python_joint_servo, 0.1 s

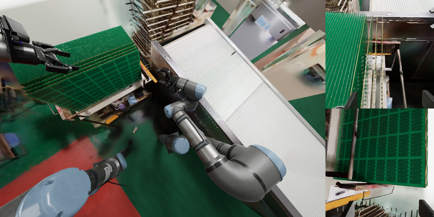R joints -85 -78 -131 0 116 -100, 512 -276 124, 74 50 -44, 40 20 90, 88. L joints -74 -98 -72 -100 43 86, 608 133 238, 19 -70 -69, -95 -30 4, 88. Camera 182 -100 674, 18 -23 -96, -32 -93 16
right.servo_j([-1.483, -1.363, -2.289, -0.005, 2.022, -1.754])
right.gripper.move(0.088)
left.servo_j([-1.299, -1.703, -1.261, -1.752, 0.759, 1.509])
left.gripper.move(0.088)

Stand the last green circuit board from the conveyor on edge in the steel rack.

finish()
